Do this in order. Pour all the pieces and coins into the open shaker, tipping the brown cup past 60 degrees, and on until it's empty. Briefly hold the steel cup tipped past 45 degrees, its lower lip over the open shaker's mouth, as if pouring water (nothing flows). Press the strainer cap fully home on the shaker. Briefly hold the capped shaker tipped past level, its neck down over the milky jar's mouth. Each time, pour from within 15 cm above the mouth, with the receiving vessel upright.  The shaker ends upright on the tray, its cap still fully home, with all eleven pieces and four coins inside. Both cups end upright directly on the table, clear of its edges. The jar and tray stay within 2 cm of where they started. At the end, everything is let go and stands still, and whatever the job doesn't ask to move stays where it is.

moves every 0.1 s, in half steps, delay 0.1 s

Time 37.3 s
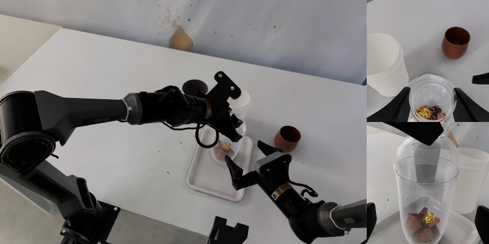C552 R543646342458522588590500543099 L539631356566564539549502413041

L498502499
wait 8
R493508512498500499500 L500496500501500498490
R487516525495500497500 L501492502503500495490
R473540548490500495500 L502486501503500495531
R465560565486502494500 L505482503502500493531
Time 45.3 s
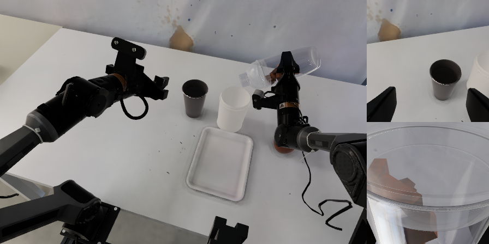C552 R576619398513476596470407481084 L486610376543546577586505449070

R494506500
R494504500
R496504499
R496506499
R496504501
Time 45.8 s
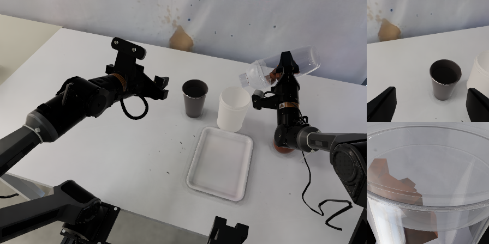C552 R575619398513476596469407481084 L486610376543546577586505449070

R498504501
hold
R502504499
hold
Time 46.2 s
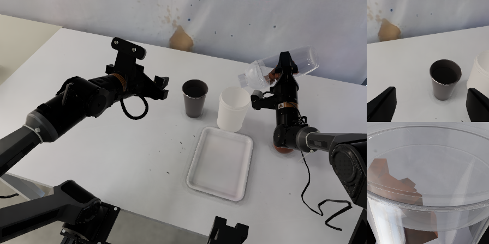C552 R575619398513476596469407481084 L486610376543546577586505449070

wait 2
R496508489494496508490
R490514476491492517490
R477522451481484541490
R462524432474478560490
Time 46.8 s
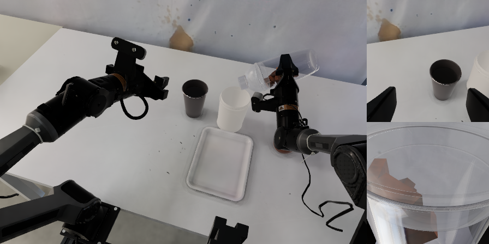C552 R574621395512481597476404484084 L486610376543546577586505449070

R451530417468476574490
R448536411464476580490
R445540410463476584490
R444542413461478585490
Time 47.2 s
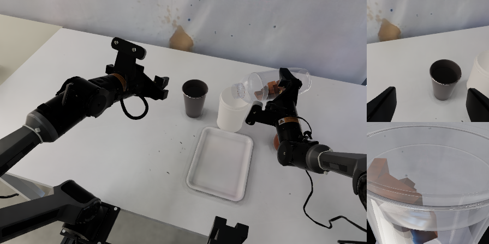C552 R567624382505498600513401498084 L486610376543546577586505449070

R441544416461480585490
R437546419461482585490
R432550427461482585490
R427552432461484583490
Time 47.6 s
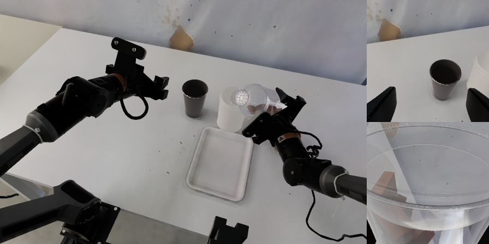C552 R557630367490519598561424521084 L486610376543546577586505449070

R421562447459486584490
R418572456458488582490
R411578477461488583490
R406586493463488583490
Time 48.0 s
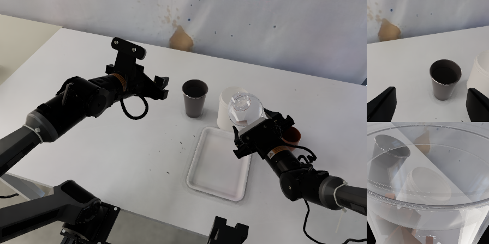C552 R544639360472530591586466537084 L486610376543546577586505449070

R425594500472490565490
R446596500479492548490
R472582498491494524490
R488568495495496510490
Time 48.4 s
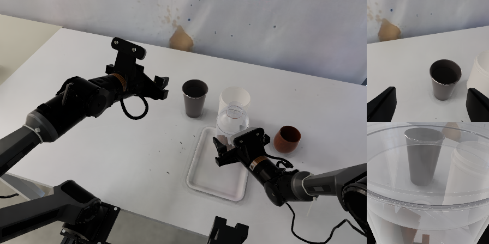C552 R535656360460533586590499543084 L486610376543546577586505449070

R495546497499498504490
R496534499
R495526497
R497526497
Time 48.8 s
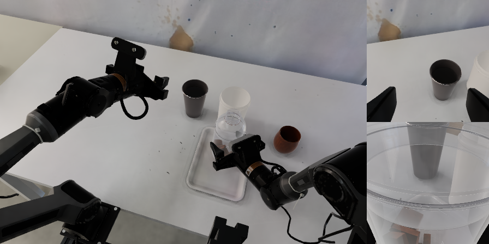C552 R534660360459530586590500543084 L486610376543546577586505449070

R499524496498498499490
R500522494
R500524494493498496517
R500526492490498495517
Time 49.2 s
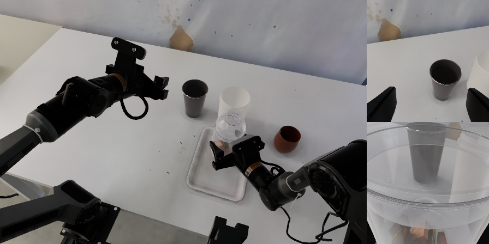C552 R534660361459527587590500543088 L486610376543546577586505449070

R500526492490498495511
R500526492490498495500
R506520479490498495500
R513512469493500496500
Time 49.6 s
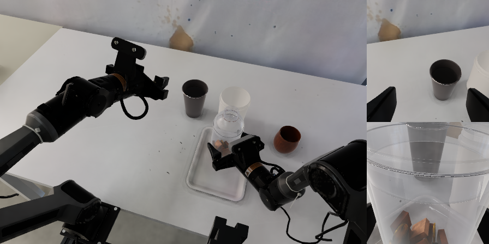C552 R534661360459530586590500543099 L486610376543546577586505449070

R527490446
R535468429
R541454421
R542448418505500503500
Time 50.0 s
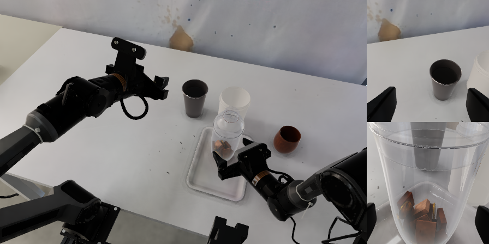C552 R539659350459533585590500543099 L486610376543546577586505449070

R531458438507500502500
R521466460507500502500
R509478481505500503500
R505486490
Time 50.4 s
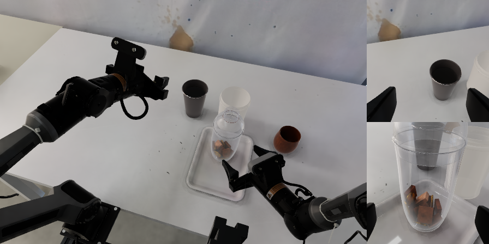C552 R543653342459530586590500543099 L486610376543546577586505449070

R503492495
R503494495
R503494495
R503494495
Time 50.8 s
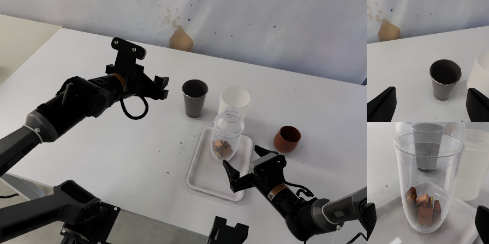C552 R543653342459530586590500543099 L486610376543546577586505449070

R503496497
hold
hold
hold
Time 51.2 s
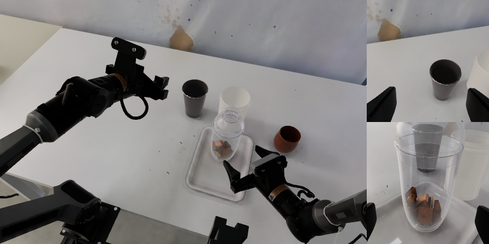C552 R543652341459530586590500543099 L486610376543546577586505449070

hold
hold
hold
hold
